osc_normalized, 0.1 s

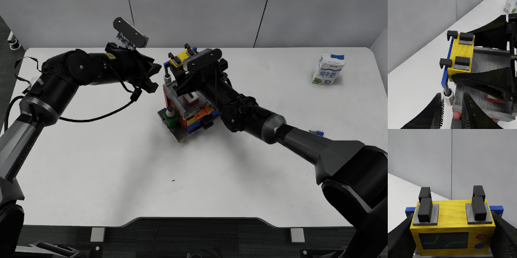R 455 47 235, 79 56 -26, 58 -82 0, 62. L 407 116 283, 55 -51 -66, -71 -70 -4, 16. Camera -14 16 840, 43 1 -90, 2 -100 0

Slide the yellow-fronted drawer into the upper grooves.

[-0.001, -0.001, -0.014, 0.000, 0.000, 0.000, 0.59, 0.000, 0.000, 0.000, 0.000, 0.000, 0.000, 0.69]
